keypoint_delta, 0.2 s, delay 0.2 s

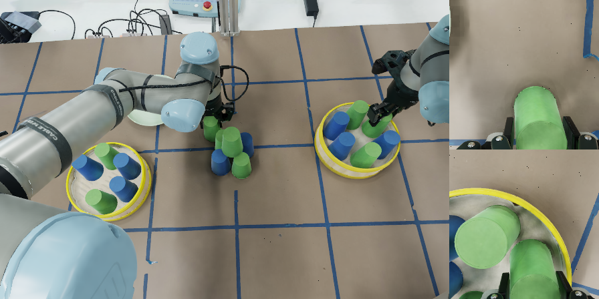R 400 719 402, 0 100 0, 93 0 36, 49. L -76 752 416, 0 100 0, 100 0 2, 52. Camera 813, -4 91 40, 100 5 0

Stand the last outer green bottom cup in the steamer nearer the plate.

R500497500482500493518500507 L500493500455499499543500501
